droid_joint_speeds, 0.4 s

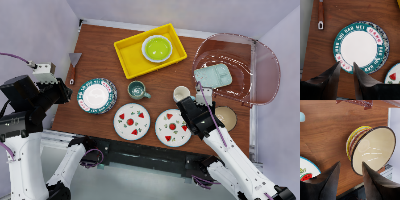R joints 38 79 59 -62 45 30, 239 -258 139, 50 -51 -70, -8 -83 54, 38. L joints 21 55 61 -51 8 7, 245 377 218, 70 12 -71, 17 -98 1, 22. Camera 134 -12 794, 20 5 -98, 15 -99 -2

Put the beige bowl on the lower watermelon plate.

[-0.14, -0.30, -0.42, 0.51, -0.06, -0.25, 0.57, 0.00, 0.00, 0.00, 0.00, 0.00, 0.00, 0.75]
